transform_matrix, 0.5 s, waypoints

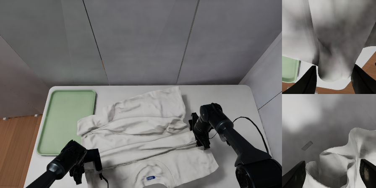R 314 -229 115, -13 3 -99, -98 -18 12, 73. L 190 292 124, -6 28 -96, -95 -30 -3, 45. Camera 76 3 970, 47 2 -88, 0 -100 -2
right matrix: 0.175 -0.976 -0.132 0.314 -0.983 -0.181 0.034 -0.229 -0.058 0.124 -0.991 0.115; gripper: 0.073
left matrix: 0.296 -0.953 -0.061 0.190 -0.913 -0.301 0.276 0.292 -0.281 -0.026 -0.959 0.124; gripper: 0.045

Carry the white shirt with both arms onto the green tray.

right matrix: -0.004 -0.986 -0.164 0.333 -0.942 -0.052 0.331 -0.055 -0.335 0.156 -0.929 0.110; gripper: 0.067
left matrix: 0.172 -0.985 -0.014 0.278 -0.938 -0.168 0.303 0.481 -0.301 -0.038 -0.953 0.125; gripper: 0.039
